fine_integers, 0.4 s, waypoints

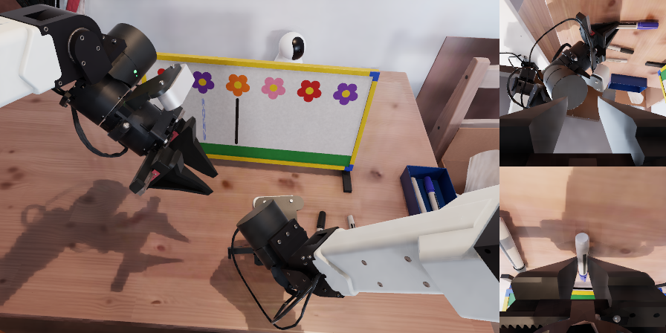R 318 -55 12, 63 7 -77, -12 99 -1, 12. L 288 53 218, -17 -73 -67, 98 -7 -17, 33. Camera 2 -11 586, 65 1 -76, 5 -100 3
31840,-5540,1230,-1455,24469,398,1215,28807,5310,21815,17866,17895,-9603,3308

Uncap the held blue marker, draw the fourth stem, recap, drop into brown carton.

31688,-5626,2291,-1372,24529,391,0,28811,5334,21800,17721,17919,-9512,3390
